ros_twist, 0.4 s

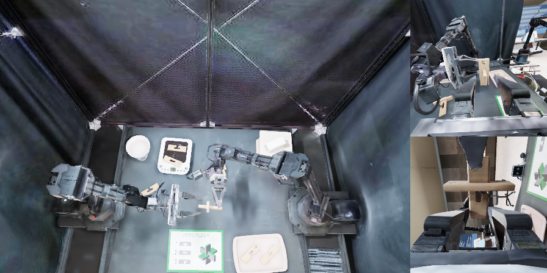R -19 -46 207, -100 7 -3, 3 -2 -100, 28. L -22 30 210, -6 -100 6, -100 6 -3, 44. Camera -222 7 1257, 43 0 -90, 2 -100 1

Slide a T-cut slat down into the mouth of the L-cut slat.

right_twist: {linear: {x: 0.000, y: 0.000, z: 0.000}, angular: {x: 0.00, y: 0.00, z: 0.00}}
right_gripper: {position: 0.000}
left_twist: {linear: {x: 0.010, y: 0.044, z: -0.008}, angular: {x: 0.20, y: -0.67, z: 0.01}}
left_gripper: {position: 0.050}
